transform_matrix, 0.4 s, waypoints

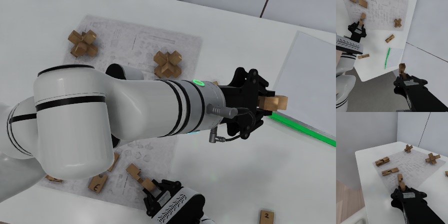R 260 43 20, 36 63 -69, 87 -50 0, 19. L 375 -96 371, 41 -57 -71, 90 12 42, 19. Camera 157 -17 949, 28 7 -96, 26 -97 0
right matrix: 0.344 0.867 0.360 0.260 0.600 -0.498 0.626 0.043 0.722 0.001 -0.692 0.020; gripper: 0.019
left matrix: 0.150 0.899 0.411 0.375 0.812 0.125 -0.570 -0.096 -0.564 0.419 -0.712 0.371; gripper: 0.019

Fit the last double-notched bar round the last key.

right matrix: 0.498 0.782 0.375 0.280 0.221 -0.532 0.817 0.027 0.839 -0.324 -0.437 0.128; gripper: 0.000
left matrix: 0.151 0.899 0.411 0.375 0.812 0.124 -0.570 -0.096 -0.563 0.420 -0.712 0.371; gripper: 0.000
